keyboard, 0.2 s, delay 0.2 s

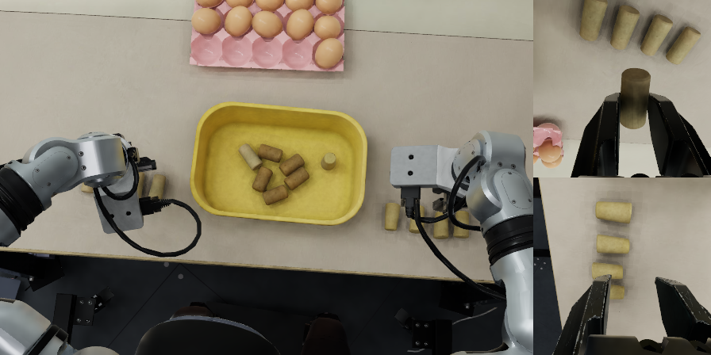R 231 809 187, -10 99 -2, 10 3 99, 33. L -197 807 230, -9 96 26, -98 -5 -18, 18. Camera 904, 0 97 25, 100 0 0

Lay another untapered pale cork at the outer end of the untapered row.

R> a9 w5 j1 x1 L> a27 f8 k2 e4 x13
